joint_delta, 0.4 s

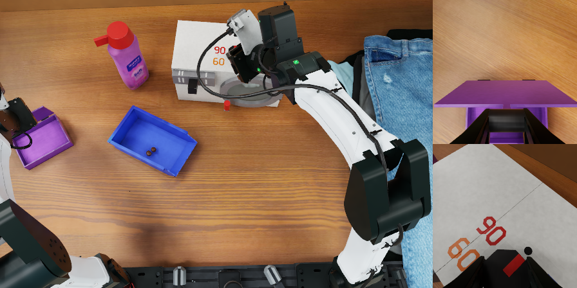R joints 21 111 88 -20 -15 -12, 489 -22 186, 58 48 -66, 64 -77 0, 30. L joints 31 94 68 -31 0 1, 353 471 143, 46 29 -84, 52 -85 0, 24. Camera 28 28 894, 33 -1 -95, -2 -100 0

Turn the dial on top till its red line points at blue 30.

R500500500500500500493 L503407342565503504493
